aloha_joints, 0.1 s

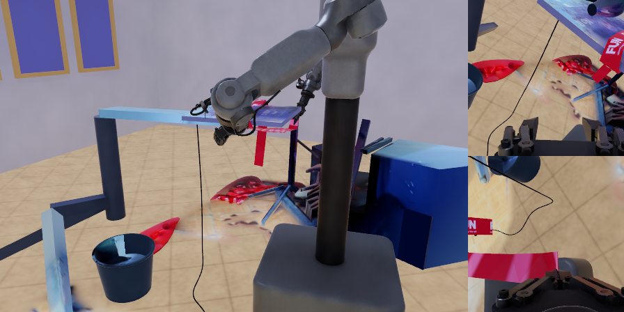R joints -12 -5 -81 81 97 -17 -42, 239 -486 -156, 27 51 -81, -2 -84 -54, 2. L joints 105 -10 -46 -66 -61 -3 80, 301 487 -1, 31 -79 -53, -72 -56 42, 57. Camera -26 1502 277, 28 -91 -30, -96 -29 -1
[1.840, -0.175, -0.804, -1.149, -1.063, -0.046, 1.405, 0.64, -0.208, -0.087, -1.415, 1.412, 1.692, -0.294, -0.726, 0.02]

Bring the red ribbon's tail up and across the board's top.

[1.880, -0.158, -0.813, -1.150, -1.084, -0.060, 1.398, 0.65, -0.189, -0.152, -1.365, 1.396, 1.626, -0.334, -0.712, 0.00]
